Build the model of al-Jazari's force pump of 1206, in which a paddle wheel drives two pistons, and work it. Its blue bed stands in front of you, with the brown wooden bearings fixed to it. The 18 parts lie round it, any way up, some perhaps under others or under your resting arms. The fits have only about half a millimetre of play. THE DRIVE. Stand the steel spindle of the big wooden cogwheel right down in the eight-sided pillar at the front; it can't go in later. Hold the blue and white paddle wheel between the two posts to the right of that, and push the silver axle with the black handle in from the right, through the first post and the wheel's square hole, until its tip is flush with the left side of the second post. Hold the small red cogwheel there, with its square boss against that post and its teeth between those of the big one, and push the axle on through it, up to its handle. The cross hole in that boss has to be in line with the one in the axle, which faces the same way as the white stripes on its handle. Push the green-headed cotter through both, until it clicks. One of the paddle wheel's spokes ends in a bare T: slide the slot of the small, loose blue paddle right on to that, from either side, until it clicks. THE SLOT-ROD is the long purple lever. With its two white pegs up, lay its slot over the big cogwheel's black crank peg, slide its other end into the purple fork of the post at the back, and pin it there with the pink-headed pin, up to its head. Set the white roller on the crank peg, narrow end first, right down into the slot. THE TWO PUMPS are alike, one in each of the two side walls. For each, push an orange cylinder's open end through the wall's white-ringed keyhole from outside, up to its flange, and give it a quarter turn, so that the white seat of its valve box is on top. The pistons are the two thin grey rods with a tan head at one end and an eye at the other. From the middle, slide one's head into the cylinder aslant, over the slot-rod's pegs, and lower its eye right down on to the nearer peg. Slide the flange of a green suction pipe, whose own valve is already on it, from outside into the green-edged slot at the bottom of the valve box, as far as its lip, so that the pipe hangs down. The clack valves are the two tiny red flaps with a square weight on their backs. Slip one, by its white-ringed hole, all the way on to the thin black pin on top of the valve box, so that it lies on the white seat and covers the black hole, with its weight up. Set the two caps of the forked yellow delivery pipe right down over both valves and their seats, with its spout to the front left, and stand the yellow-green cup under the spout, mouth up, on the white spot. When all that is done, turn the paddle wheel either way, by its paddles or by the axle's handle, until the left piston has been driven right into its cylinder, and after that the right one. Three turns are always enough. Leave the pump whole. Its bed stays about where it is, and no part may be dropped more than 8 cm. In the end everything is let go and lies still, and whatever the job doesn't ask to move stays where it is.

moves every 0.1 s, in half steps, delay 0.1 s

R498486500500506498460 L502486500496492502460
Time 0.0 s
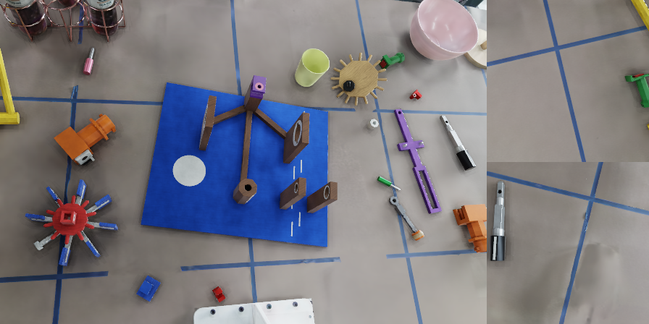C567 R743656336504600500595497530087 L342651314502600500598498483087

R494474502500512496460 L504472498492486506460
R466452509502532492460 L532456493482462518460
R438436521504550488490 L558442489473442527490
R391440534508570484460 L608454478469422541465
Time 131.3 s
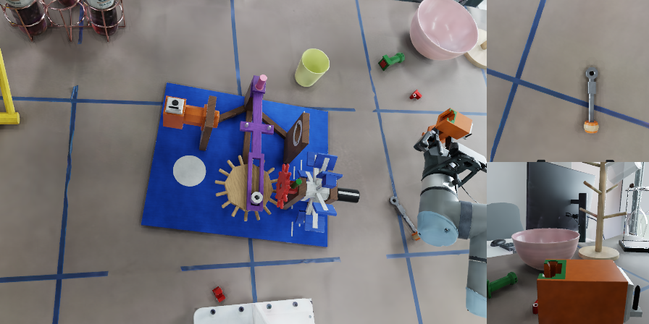C567 R671687353542527587590500456039 L417669266496600507408499462058

L469588441
L483570460
L488546476
L492526486
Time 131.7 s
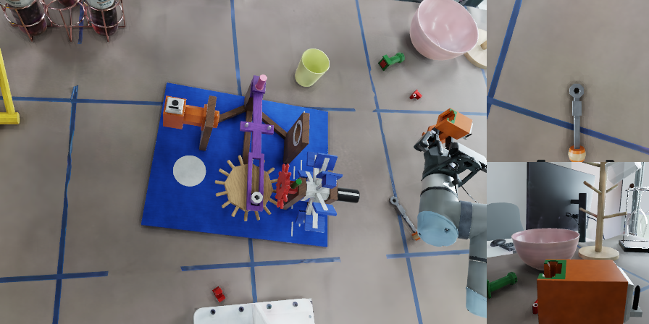C567 R671687353542527587590500456039 L413681258497600508407500463058

L494514494
L498506498
hold
hold
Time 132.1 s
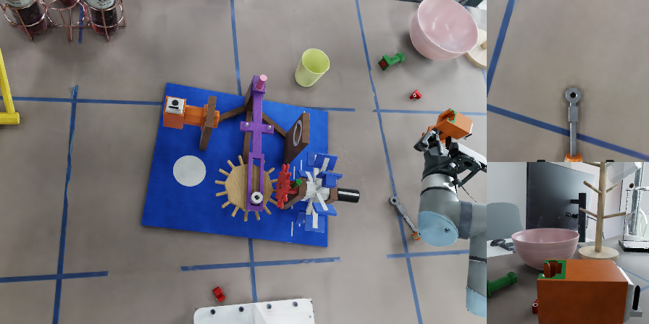C567 R671687353542527587590500456039 L413682257497600508407500463058

hold
hold
R498512500 L502508492500500500475
R498524500 L504516484498500502475
R498534500 L509538470498500502475
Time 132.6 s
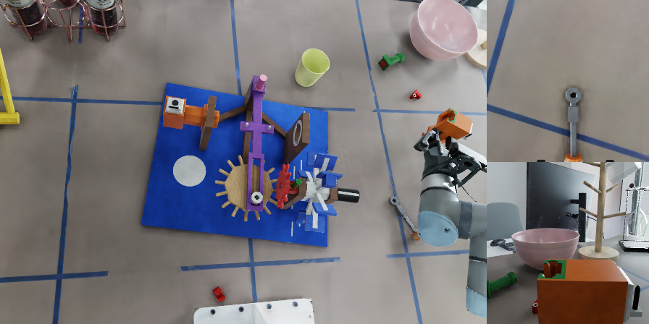C567 R671687353542527587590500456039 L413683257497600508407500463058

R496544500 L513556460
R496540500 L515574460500498502486
R498534500 L515586462
R498524500 L511586474
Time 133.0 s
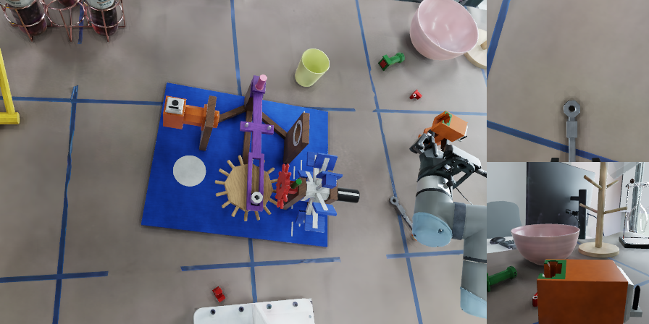C567 R671692353542527587590500456039 L414690252496600507407499462033

R498516500 L506584484
R498510500 L502572492
R498506500 L500564498
L500550500
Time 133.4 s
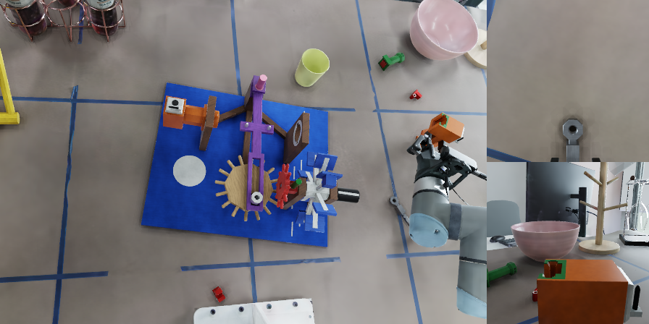C567 R671694354542527587590500456039 L415699250496600507408499462034

L500540502
L500526502
L500516500
L500508500
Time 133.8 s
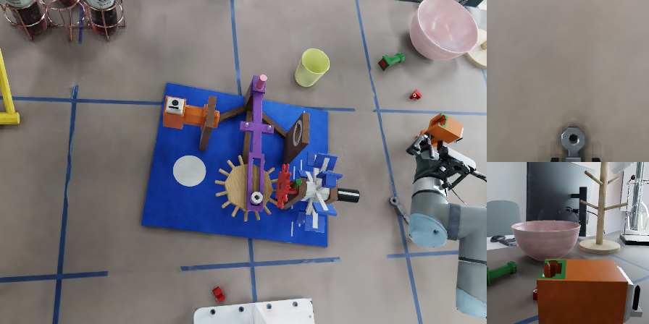C567 R671694354542527587590500456039 L415704250496600507408499462034

hold
hold
hold
hold
R502498498500500498519 L502500500498500500466
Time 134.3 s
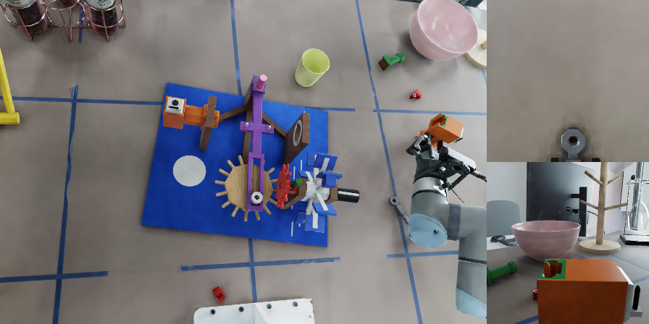C567 R671694354542527587590500456039 L415705250496600507408499462034

R502498498500500498519 L502500500498500500466
R502500498500500498519 L500498500498500500466
R500500500500500500519
R494496490500500500515 L500498500500500500476
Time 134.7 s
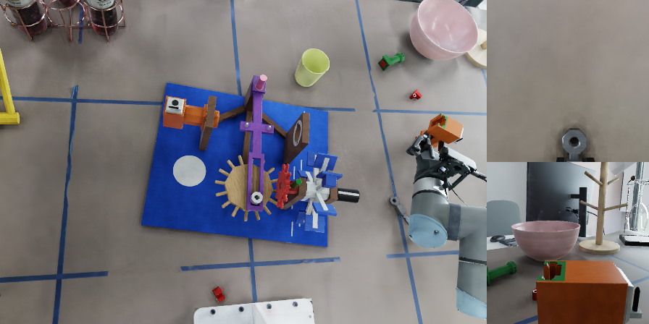C567 R671694353542526587590500456058 L415705250496600507408499462014

R490494480 L500500500500500500486
R481488460 L500488500500500500486
R473484443 L500476500500500500486
R469480437492504492500 L504438504
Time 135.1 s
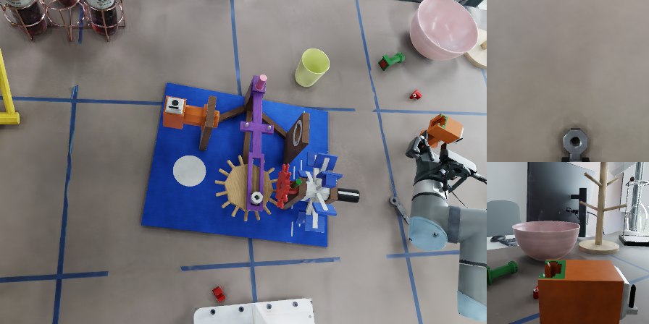C567 R670693351542526587590500456058 L415704250496600506408499462014

R469478435482510484500 L504406506
R477466444451518465500 L526376519
R483454450421526450500 L547358533
R497436470387522446500 L577364548500494498490
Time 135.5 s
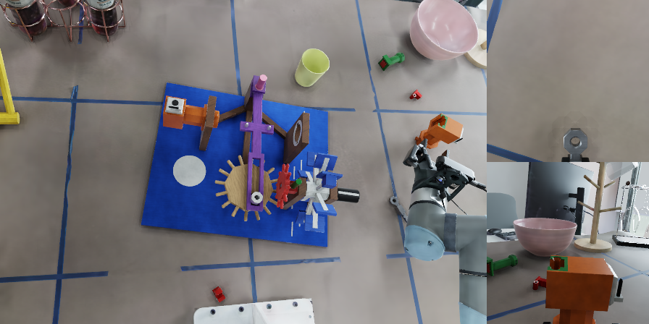C567 R667690344547530583588489454058 L417695251496600506408499462014

R508420488363516445500 L599376560500488496490
R516412504351498459500 L626394577498476494490
R520406518346482475500 L654406589496468490490
R523404528348460495500 L672420599494460488490
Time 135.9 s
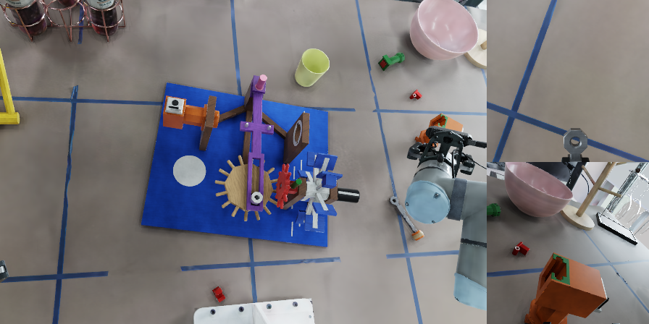C567 R668682341564552557577448462058 L428680258497600506409499458014

R523400538350444513500 L686430606494456486490
R525400545355418531500 L692442610492454486490
R525400551359396549500 L698450612492454486490
R521410552375374563500 L700458612492454484490
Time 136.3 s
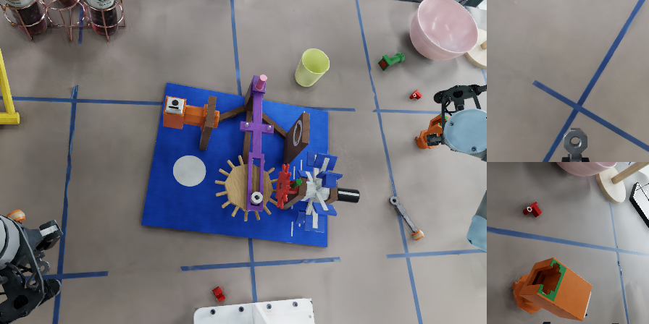C567 R671673344559576529578438504058 L449672271501600503418503442014

R519420550386358578500 L702466612492452486490
R515444544408356582500 L702472612490452484490
R513466538428358583500 L704474614490454486490
R507482532448376575500 L704478614490454484490
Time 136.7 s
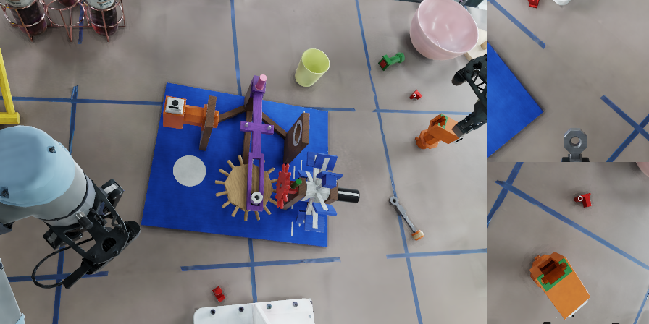C567 R674666349530595507575472560058 L477667286508600500433506426014

R504496524467396563500 L704480614490454486490
R504500516481428546500 L704484616490454484490
R502502508491456528500 L702486616490454484490
R502502504498478516500 L702490618488456484490
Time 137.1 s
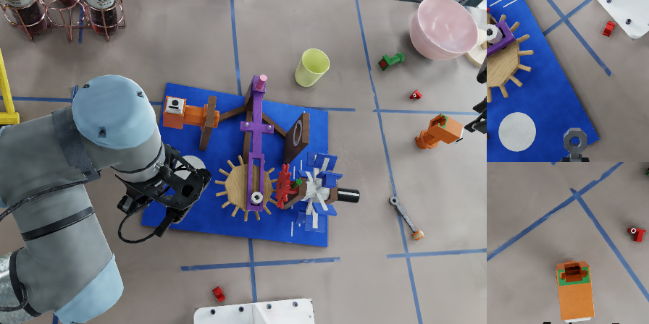C567 R674666351504600500548498587058 L501665300515599498449506414013

R502502504500490508500 L702490618488456484490
R502500502500494504500 L696494618488456484490
L692496618488458484490
L674498612488460486490
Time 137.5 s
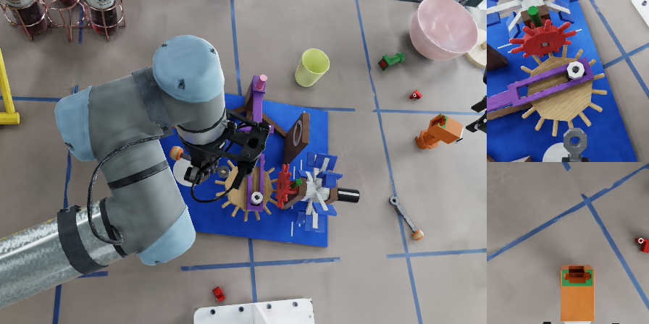C567 R674666352500600500544500590058 L525664314522597497466505406013

L660500607488464486490
L640506605490466488490
L628510605490468488490
L596520598492474490490
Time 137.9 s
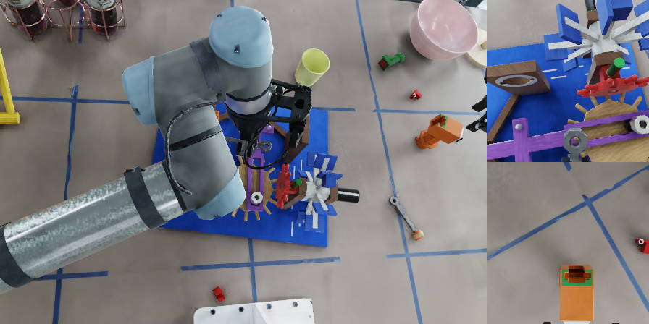C567 R675666352500600500544500590058 L542664326527596496479502402013

L568528593494480492490
L522538576496488494490
L485546564498492498490
L467542543
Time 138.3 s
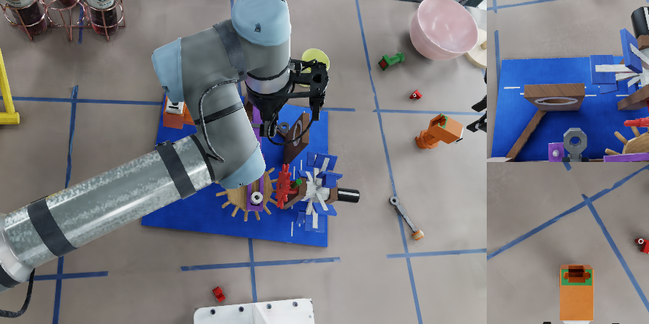C567 R675666352500600500544500590058 L551667337531595496488500401013

L459538529
L466528517
L474522509
L484514504
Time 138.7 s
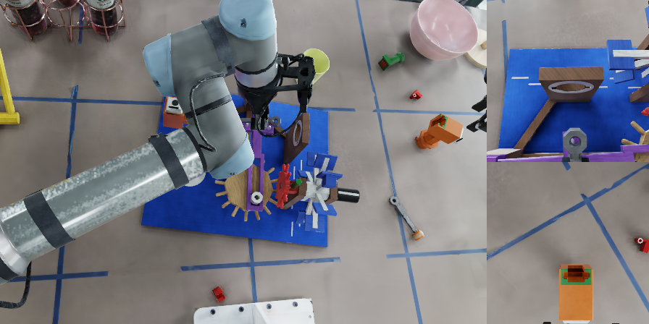C567 R675666352500600500544500590058 L547672341532595497489500401013

L490508502
L494506500
hold
hold
